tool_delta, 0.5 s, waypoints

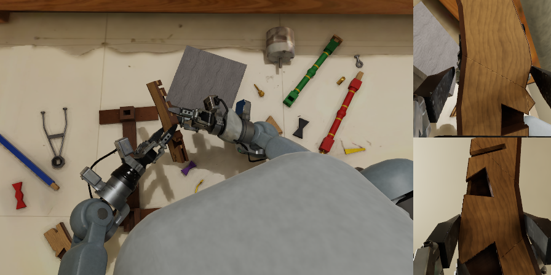R -102 909 266, -90 -41 12, -42 91 1, 63. L -97 917 229, 58 18 79, 47 -87 -15, 78. Camera 1203, 0 98 22, 100 0 0

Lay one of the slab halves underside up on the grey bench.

R500500500500500500459 L500500502500500500495
